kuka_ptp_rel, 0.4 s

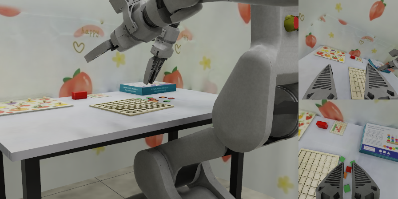R joints 31 -28 -140 -98 143 -22 -26, 592 -88 77, 36 15 -92, 35 -94 -2, 28. L joints 156 4 -13 -168 -37 25 9, 369 240 207, 94 -4 -34, 8 -94 34, 119. Camera -440 707 230, 78 -60 -18, -61 -79 1

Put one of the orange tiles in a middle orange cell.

R: PTP_REL {A1 -2.10, A2 0.23, A3 -0.73, A4 4.65, A5 4.54, A6 -2.18, A7 -1.77}
R: GRIP(28.8)
